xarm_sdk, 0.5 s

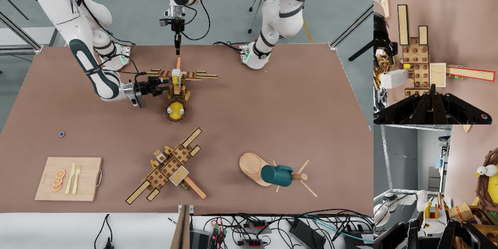R 328 -95 218, -21 98 -4, 11 -2 -99, 51. L 95 -38 215, 56 -5 -83, -83 5 -56, 0. Camera 827 28 939, -34 -2 -94, 0 100 -2
right.set_servo_cartesian([327.6, -94.9, 218.2, -92.5, -6.1, 12.1])
right.set_gripper_position(487)
left.set_servo_cartesian([95.3, -38.4, 215.2, -146.1, -0.8, -93.7])
left.set_gripper_position(0)

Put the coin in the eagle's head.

right.set_servo_cartesian([321.9, -101.8, 227.7, -91.9, -5.7, 11.8])
right.set_gripper_position(481)
left.set_gripper_position(1)
